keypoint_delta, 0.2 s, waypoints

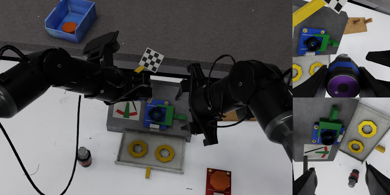R 82 564 364, -36 88 29, 18 38 -91, 57. L -14 529 389, 64 70 31, 77 -60 -23, 34. Camera 758, 0 81 58, 100 0 0

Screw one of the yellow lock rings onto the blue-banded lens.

R476528496534514505572512507 L455484496465520527516478510
